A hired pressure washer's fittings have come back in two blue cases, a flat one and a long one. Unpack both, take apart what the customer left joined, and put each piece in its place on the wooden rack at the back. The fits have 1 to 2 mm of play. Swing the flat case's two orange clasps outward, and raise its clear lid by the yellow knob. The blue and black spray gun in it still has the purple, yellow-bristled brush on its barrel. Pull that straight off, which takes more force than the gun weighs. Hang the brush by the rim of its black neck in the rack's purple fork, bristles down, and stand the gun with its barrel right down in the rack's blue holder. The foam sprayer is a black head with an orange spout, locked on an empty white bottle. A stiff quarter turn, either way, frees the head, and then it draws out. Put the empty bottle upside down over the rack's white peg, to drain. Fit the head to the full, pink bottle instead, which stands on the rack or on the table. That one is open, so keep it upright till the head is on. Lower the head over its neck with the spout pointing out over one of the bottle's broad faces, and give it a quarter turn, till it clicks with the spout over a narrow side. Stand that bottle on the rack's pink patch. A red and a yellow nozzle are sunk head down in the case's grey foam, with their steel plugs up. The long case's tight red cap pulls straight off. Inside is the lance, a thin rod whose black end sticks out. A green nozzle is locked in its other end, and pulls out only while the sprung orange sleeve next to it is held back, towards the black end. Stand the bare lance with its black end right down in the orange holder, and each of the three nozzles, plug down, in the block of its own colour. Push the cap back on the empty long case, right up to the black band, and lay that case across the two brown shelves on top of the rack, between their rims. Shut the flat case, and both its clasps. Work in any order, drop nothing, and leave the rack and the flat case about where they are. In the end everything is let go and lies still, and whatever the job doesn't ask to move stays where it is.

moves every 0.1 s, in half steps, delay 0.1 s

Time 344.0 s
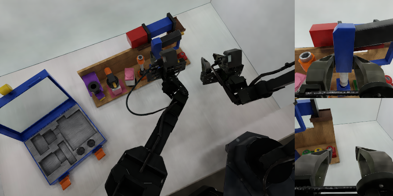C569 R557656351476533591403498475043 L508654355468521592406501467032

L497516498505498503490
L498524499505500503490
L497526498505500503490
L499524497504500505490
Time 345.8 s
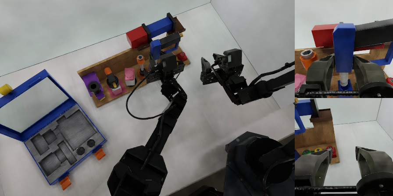C569 R557656351476533591403498475043 L507655355466514593406500466032

L503508499
L502506501
L502504501
L503504502
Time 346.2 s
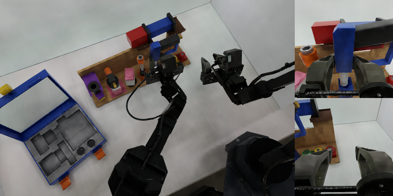C569 R557656351476533591403498475043 L507658355466515593406500466032

L503502502
L502502504
L501504503
L502508501
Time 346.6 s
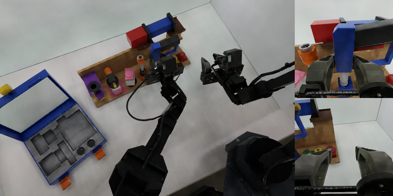C569 R557656351476533591403498475043 L507658355466514593406500466032

L502508501
L502510501
L499514502
L502514501
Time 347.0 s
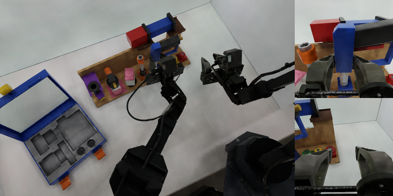C569 R557656351476533591403498475043 L507659355466514593406500466032

L502514501
L497514501
L500512500
L500508500
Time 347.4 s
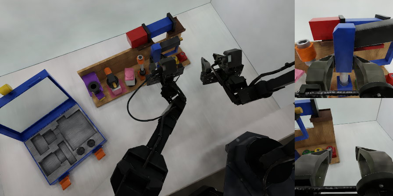C569 R557656351476533591403498475043 L507660355467514593406500466032

L500506500
L500504500
L500504500
L500504500
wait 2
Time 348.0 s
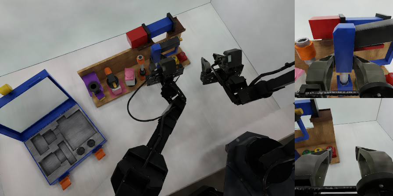C569 R557656351476533591403498475043 L507661355466514593406501466032

hold
L498508499
L500514500
L500512500
L500512500
L500512500
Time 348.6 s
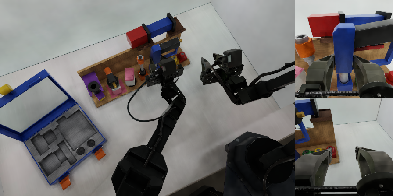C569 R557656351476533591403498475043 L507663355466514593406500466032

L500512500
L500510500
L500510500
L500510500
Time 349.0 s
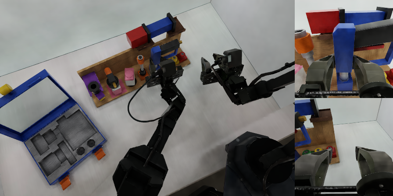C569 R557656351476533591403498475043 L507665355467515593406500466032

L500506500
L500506500
L498506499
L498508499
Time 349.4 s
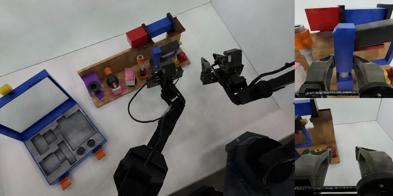C569 R557656351476533591403498475043 L508666355467515593406500466032

L500506500
L497508501
L500508500
L499508502
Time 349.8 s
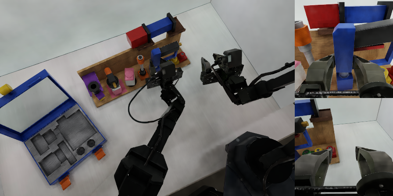C569 R557656351476533591403498475043 L508668355466515593406499466032

L500508500
L497510501
L498508499
L498508499
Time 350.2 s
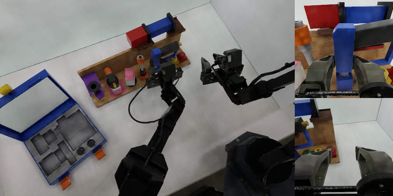C569 R557656351476533591403498475043 L508668355466514593406500466032

L498508499
L498508499
L498508499
L500506500
L497506501
L498506499
L498506499
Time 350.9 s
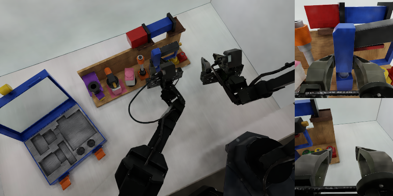C569 R557656351476533591403498475043 L508668355466513593406500466032

L498506499
L498506499
L498506499
L498504499500500500518
L500500500500500500518
L500500500500500500514
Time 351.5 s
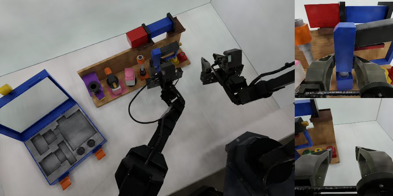C569 R557656351476533591403498475043 L507669355466514593406501466040

L499490502
L503488495
L503488490
L505486487
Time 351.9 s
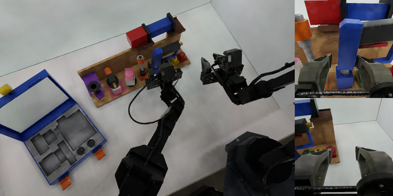C569 R557656351476533591403498475043 L507669355466514593406502466048

L508482484
L511480481
L513478482
L514478480
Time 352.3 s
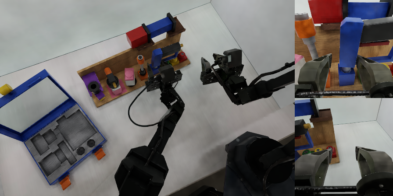C569 R557656351476533591403498475043 L507670352466515593406501465048

L517476480
L517474475
L519468472
L524460472
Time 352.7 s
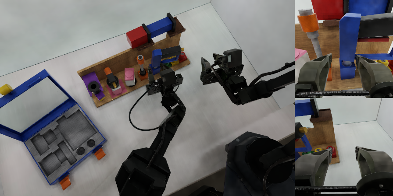C569 R557656351476533591403498475043 L508672348466516593406500465048

L524446475507500500500
L523444474507500500500
L523446474507500500500
L521448480507500500500
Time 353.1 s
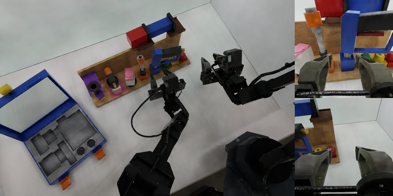C569 R557656351476533591403498475043 L510671343465517592406499465048

L520448479507500500500
L519448476507500500500
L521446473507502500500
L522448478507502500500
